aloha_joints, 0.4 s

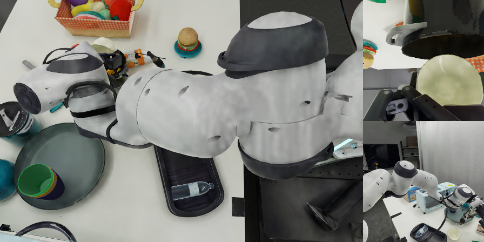R joints 42 74 -59 -84 0 122 107, 664 -189 120, -15 -83 -53, 98 -18 0, 81. Camera 394 343 741, 3 -44 -90, -100 -7 0
[0.738, 1.284, -1.028, -1.471, 0.002, 2.135, 1.862, 0.92]

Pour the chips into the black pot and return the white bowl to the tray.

[0.744, 1.239, -1.020, -1.515, 0.013, 2.165, 1.838, 0.47]
